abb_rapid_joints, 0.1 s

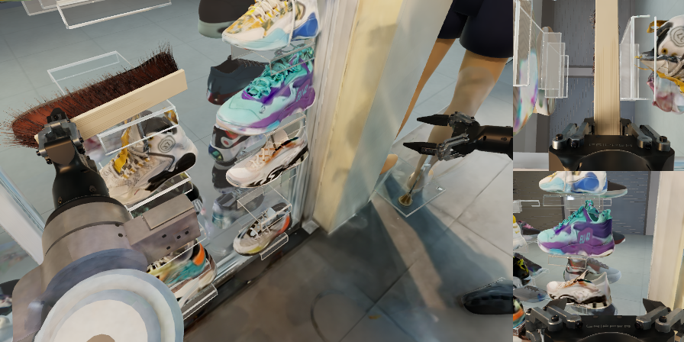R joints -97 62 71 134 40 -34 -24, 418 -324 748, 92 28 -28, 29 -96 -1, 103. L joints 35 -33 -13 -122 35 28 25, 623 246 916, 99 -15 0, 0 0 -100, 33. Camera 212 261 1159, 55 -45 -71, -63 -78 0
T_ROB_R: MoveAbsJ [-96.6,62.0,71.0,134.0,40.3,-33.9,-24.5], vmax, fine, tool0;
T_ROB_R: g_MoveTo 103.4;
T_ROB_L: MoveAbsJ [35.3,-33.3,-12.7,-121.6,34.9,27.8,25.1], vmax, fine, tool0;
T_ROB_L: g_MoveTo 32.8;

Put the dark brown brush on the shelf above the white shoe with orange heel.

T_ROB_L: MoveAbsJ [44.1,-29.1,-20.2,-125.8,30.3,25.4,21.8], vmax, fine, tool0;
T_ROB_L: g_MoveTo 0.0;
